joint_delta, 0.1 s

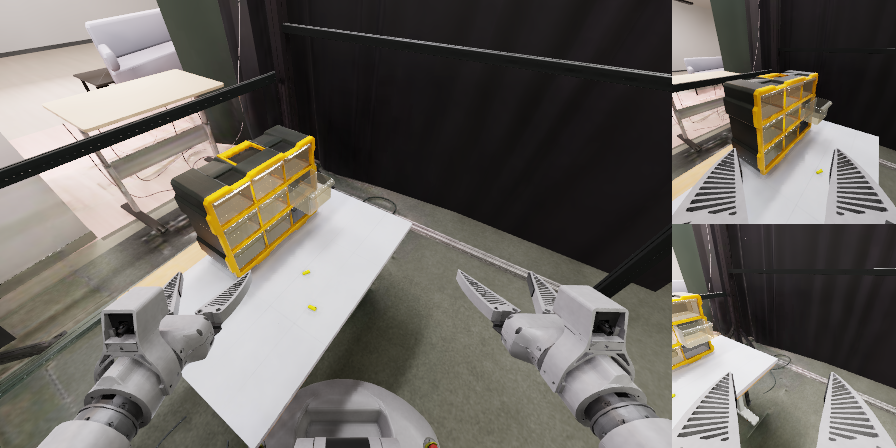R joints -127 4 9 -163 6 -17 5, 345 -274 283, 93 -3 -36, -3 -100 0, 119. L joints 126 -17 -5 -163 4 17 -19, 345 250 282, 93 -2 -36, -1 -100 3, 119. Base. Camera 56 25 707, 71 0 -70, 0 -100 0

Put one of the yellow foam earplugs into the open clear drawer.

B509497500
